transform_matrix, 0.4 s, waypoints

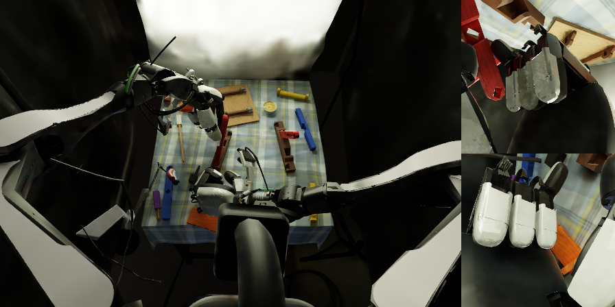R 325 68 45, 47 8 -88, 21 -98 2, 37, tips 45 103 68, 46 41 74, 24 75 6, 38 73 -9, 50 73 -26. L 432 64 90, -49 -77 -40, 80 -22 -56, 18, tips 39 -94 70, 39 -49 73, 23 -73 11, 38 -73 -4, 48 -73 -18. Camera -12 25 755, 50 1 -86, 3 -100 1
right matrix: 0.859 0.212 0.466 0.325 0.197 -0.977 0.082 0.068 0.473 0.022 -0.881 0.045; gripper: 0.037; thumb: 0.045 0.103 0.068; index: 0.046 0.041 0.074; middle: 0.024 0.075 0.006; ring: 0.038 0.073 -0.009; little: 0.050 0.073 -0.026
left matrix: -0.342 0.799 -0.494 0.432 0.599 -0.219 -0.770 0.064 -0.724 -0.560 -0.404 0.090; gripper: 0.018; thumb: 0.039 -0.094 0.070; index: 0.039 -0.049 0.073; middle: 0.023 -0.073 0.011; ring: 0.038 -0.073 -0.004; little: 0.048 -0.073 -0.018

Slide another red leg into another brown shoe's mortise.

right matrix: 0.845 0.203 0.495 0.333 0.171 -0.979 0.109 0.074 0.507 -0.008 -0.862 0.059; gripper: 0.043; thumb: 0.045 0.102 0.068; index: 0.046 0.042 0.074
left matrix: -0.339 0.799 -0.497 0.430 0.607 -0.218 -0.765 0.065 -0.719 -0.561 -0.411 0.085; gripper: 0.000
